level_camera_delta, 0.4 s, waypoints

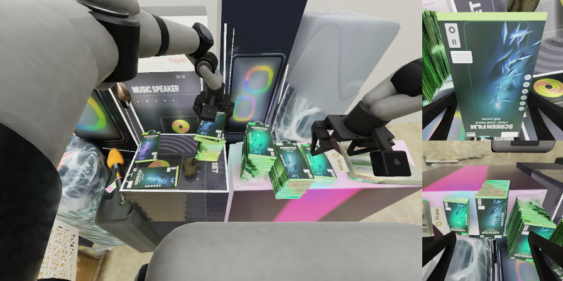R 295 300 255, 0 99 10, -100 0 0, 89. L 7 363 459, -4 100 1, -98 -4 20, 85. Base. Camera 520, 0 72 70, 100 0 0

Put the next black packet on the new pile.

R500500500 L455503472501456500490
